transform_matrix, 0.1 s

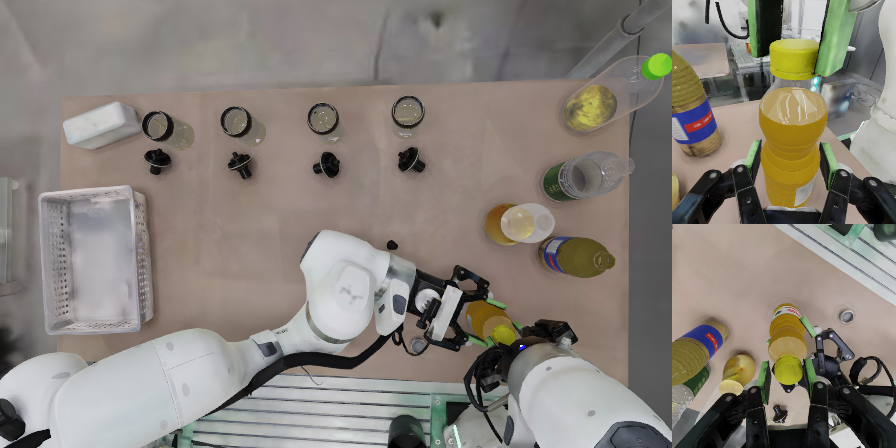R 286 -373 197, 3 0 -100, -53 85 -2, 37. L 285 -374 90, -40 -89 -22, -91 41 0, 61. Camera 449 -206 852, 1 14 -99, 0 -99 -14
right matrix: -0.845 -0.534 0.027 0.286 -0.534 0.845 -0.004 -0.373 -0.021 -0.018 -1.000 0.197; gripper: 0.037
left matrix: -0.088 -0.913 -0.399 0.285 -0.205 0.409 -0.889 -0.374 0.975 0.004 -0.223 0.090; gripper: 0.061

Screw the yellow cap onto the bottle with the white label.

right matrix: -0.846 -0.533 0.012 0.282 -0.533 0.846 -0.001 -0.374 -0.010 -0.008 -1.000 0.191; gripper: 0.045
left matrix: -0.088 -0.911 -0.402 0.282 -0.205 0.411 -0.888 -0.374 0.975 0.004 -0.224 0.090; gripper: 0.022
